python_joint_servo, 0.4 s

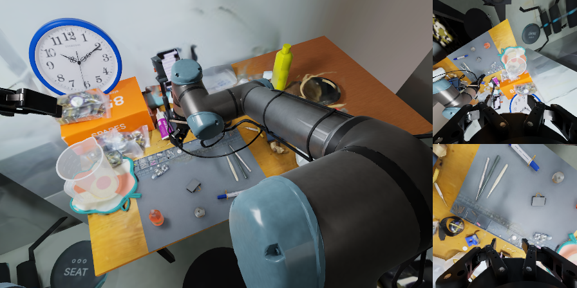R joints 115 -57 86 -126 -85 -30, 569 138 78, 6 13 -99, -82 57 2, 67. L joints 72 -126 111 -103 -82 -16, 377 355 432, 49 -2 -87, 2 100 -1, 88. Camera 85 -1 769, 56 4 -83, 4 -100 -2
right.servo_j([2.009, -0.986, 1.504, -2.201, -1.479, -0.518])
right.gripper.move(0.067)
left.servo_j([1.249, -2.202, 1.933, -1.803, -1.437, -0.272])
left.gripper.move(0.088)

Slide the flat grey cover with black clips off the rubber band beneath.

right.servo_j([2.119, -1.137, 1.824, -2.260, -1.569, -0.394])
